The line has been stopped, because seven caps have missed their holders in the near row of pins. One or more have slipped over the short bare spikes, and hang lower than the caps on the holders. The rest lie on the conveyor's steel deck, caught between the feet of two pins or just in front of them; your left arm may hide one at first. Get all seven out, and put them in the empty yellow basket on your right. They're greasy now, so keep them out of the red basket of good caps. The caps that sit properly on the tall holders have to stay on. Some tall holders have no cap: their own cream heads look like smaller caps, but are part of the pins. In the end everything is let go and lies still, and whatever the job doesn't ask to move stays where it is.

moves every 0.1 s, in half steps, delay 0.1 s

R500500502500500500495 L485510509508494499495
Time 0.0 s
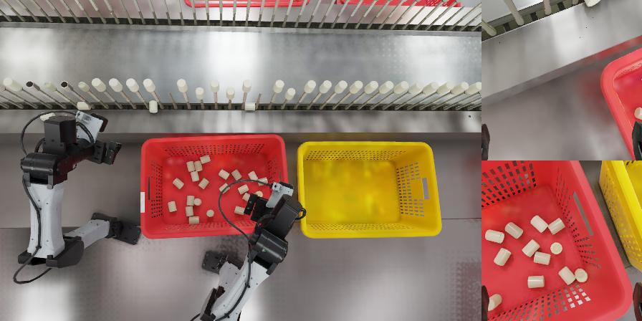C580 R534725258512589544595503469098 L406724305516587547594501465098

R501500506502500500495 L473518519516490497495
R510496535512496498490 L452528525526482495490
R517494562520492496490 L442528527533480494490
R519494580524488498490 L439530523537478493490
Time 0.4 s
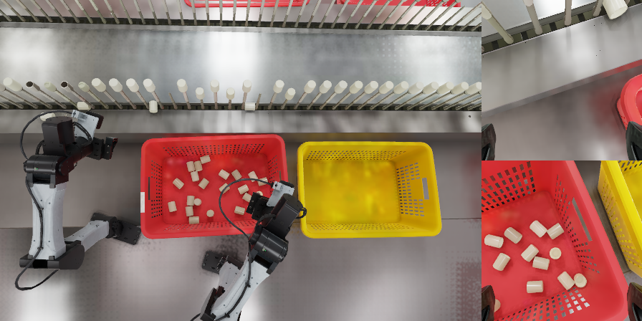C580 R536724262514586550595502469086 L398730311512579560597504475085

R513498585524486500490 L443534524535480492490
R510498588524484500490 L445538524533480490490
R507496586526482499490 L444540526533480490490
R506496588526482499490 L448540530531482490490
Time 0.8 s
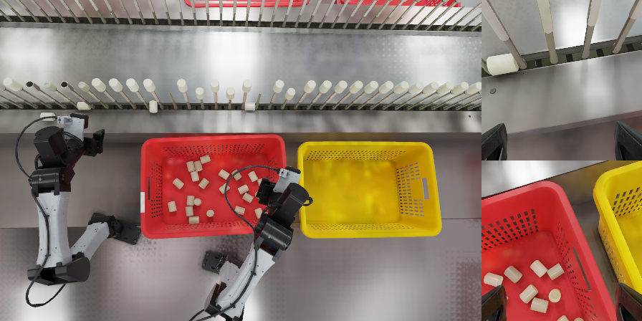C580 R541723275514578561596504473072 L389736317505566575599506488072

R504498587524480500490 L451540531529484491490
R502498587524480500490 L456542536523488490490
R502498589524480500490 L460544540519490491493
R502498589524480500490 L471542542511494492500
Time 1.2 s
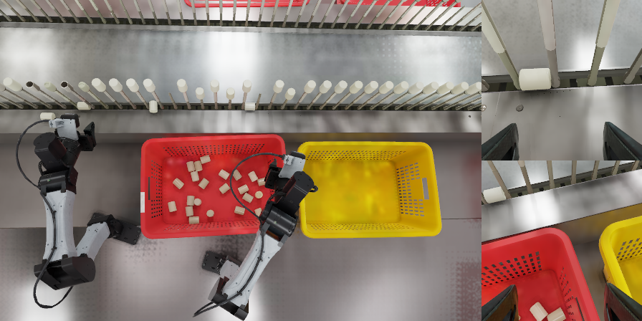C580 R546721291512565575598504480055 L378743325497549587600505501056

R502500589524480500492 L480546536501498494500
R502502587524480500495 L487532527
R500502587524480500500 L490520522
R500502587525480502500 L495512515504502497500
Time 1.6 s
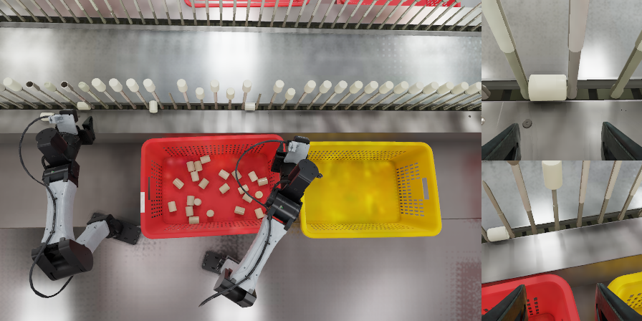C580 R550720306509551585599503488047 L375749331496549587600503503056

R500502587525480502500 L496506511
R500504587523482502500 L499504504
R500502589521482502500 L500504502
R497498584519484503500
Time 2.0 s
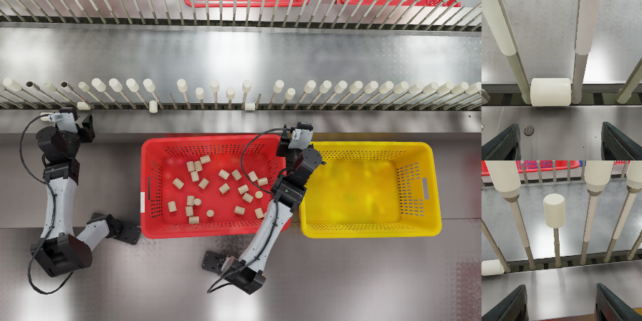C580 R553723320503540591600502495047 L374750332496548588600502503056

R495486576518488501500
R493476562516490499500
R489468543514492499500
R491472538512494498500
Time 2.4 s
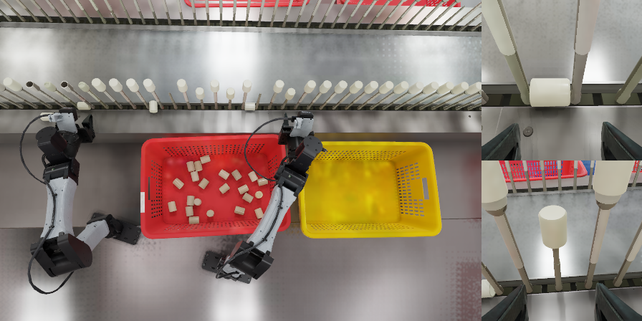C580 R554726329500536593600503499047 L374750332497548588600502502056

R492474536510494498500
R493478538510494498500
R494480534508494501500
R492480532508496501500
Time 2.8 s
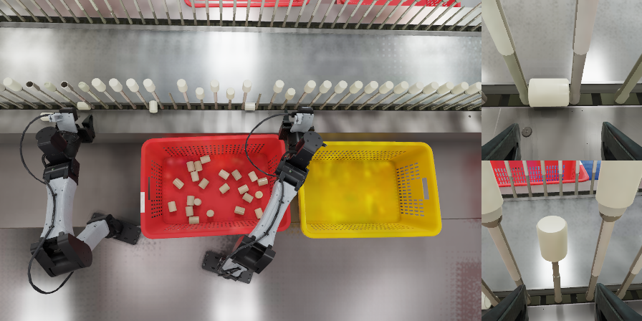C580 R555727333499535594600503500047 L375750332497547588600501502056

R491476530508496499500
R489476530510496498500
R493476530510496498500
R494478525508496499500
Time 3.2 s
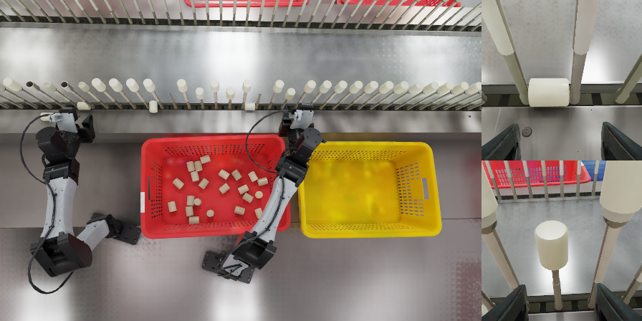C580 R555727336499534594600503500047 L375750332497547588600501502056

R493478519508496499500
R493474516508498499500
R490472514508496499500
R490474514508496499500
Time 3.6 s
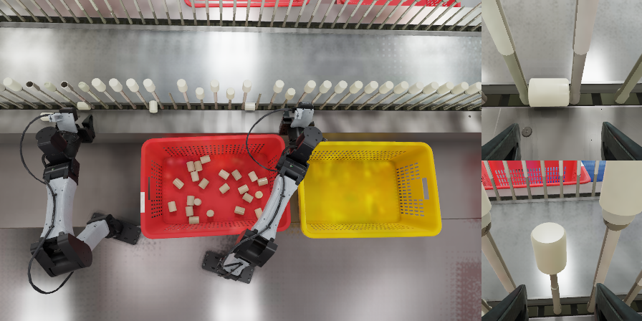C580 R555728337499534594600503501047 L375750332497547588600501502056

R490474514508496499500
R490480510
R493488505
R496496503
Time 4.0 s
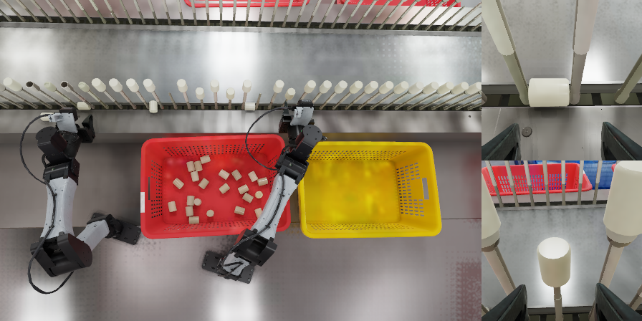C580 R554725338498531595600502502047 L374750332497547588600501502056

hold
hold
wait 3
R497506515 L496508511
R493510528 L494518521
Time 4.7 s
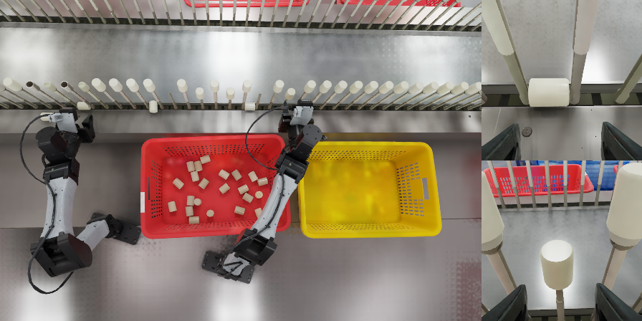C580 R554724339497530595600502502047 L374750333497547588600501502056

R494518536 L491526528
R497520531 L492524526
R504516524 L494516521
R508506513498506500500 L496504513
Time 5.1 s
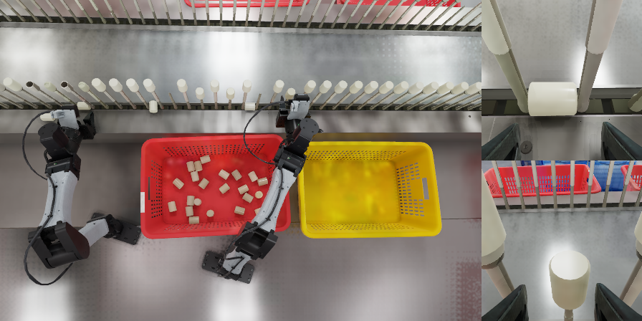C580 R552727345494531595600503505047 L373755337497548588600501502056

R510502510500506498500 L496500513
R508502511500506498500 L495498515
R506510513 L495500517
R507514515 L495500517
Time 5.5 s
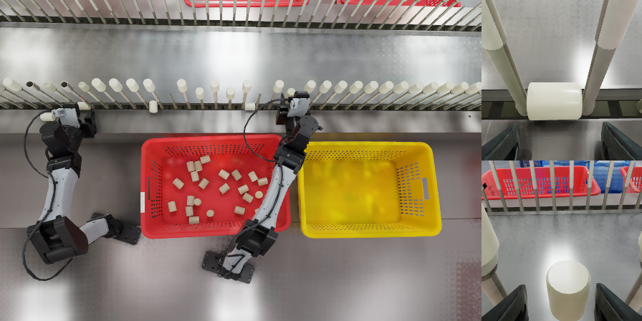C580 R552727347495530595600502505047 L373757339497548587600501502056

R507514515 L495498517
R508510511 L495498515
R509506504 L496498511
R508504501 L497498509
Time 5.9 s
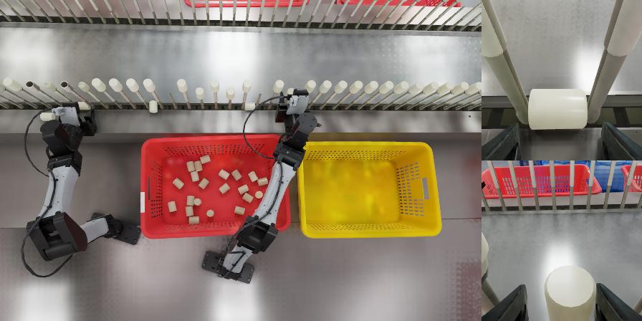C580 R552728349495530595600502505047 L372757340497547588600501502056

R508502499 L499498506
R508504499 L499498506
R508504499 L499498506
R506504499 L499498504
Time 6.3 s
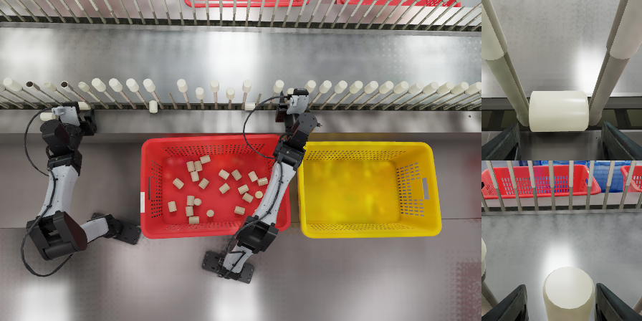C580 R552728349496530595600502504047 L372757341497547588600501502056

R504504499 L500498502
L500496502
hold
hold
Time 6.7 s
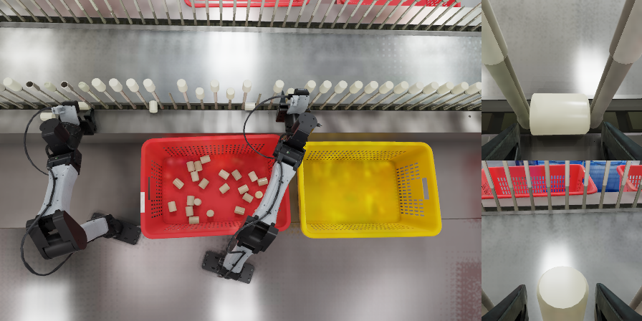C580 R553728349497530595600502502047 L372757341497547588600501502056

hold
hold
R498500500500500500495 L500498500500500500495
R498500500500500500495 L500498500500500500495
R500500500500500500490 L500496500500500500490
